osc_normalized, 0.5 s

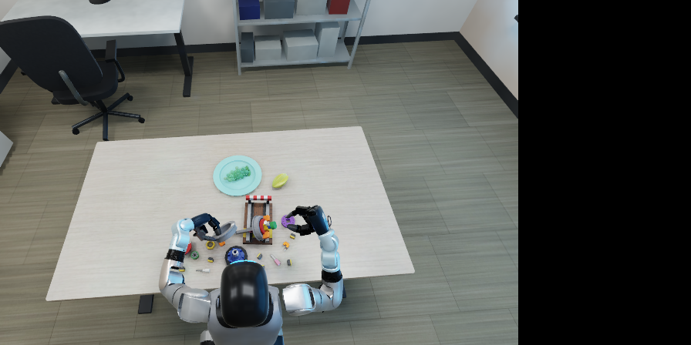R 237 -150 343, -16 99 -5, 62 14 77, 26, tips -54 66 112, -51 99 120, -62 49 36. L 277 116 151, -62 -59 -51, 77 -55 -30, 16, tips 1 70 122, 1 95 129, 42 42 54. Camera -154 -32 1215, 56 -3 -83, -7 -100 -1

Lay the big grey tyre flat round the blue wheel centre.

[0.014, 0.216, -0.225, 0.327, -0.181, -0.139, 0.54, 0.000, 0.000, 0.000, 0.000, 0.000, 0.000, 0.000, 0.000, 0.000, -0.169, -0.254, 0.157, -0.289, 0.260, -0.101, 1.00, 0.000, 0.000, 0.000, 0.000, 0.000, 0.000, 0.000, 0.000, 0.000]
